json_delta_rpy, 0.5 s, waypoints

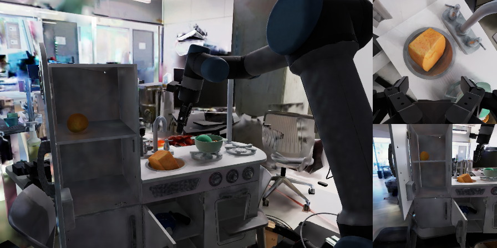R 743 -64 414, 23 9 -97, 61 -79 7, 83. Camera -11 604 642, 72 -66 -21, -68 -74 0

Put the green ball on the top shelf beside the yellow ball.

{"arm": {"position": {"x": 6.8, "y": -141.3, "z": -20.8}, "rotation": {"roll": 1.1, "pitch": 5.6, "yaw": 2.7}}}
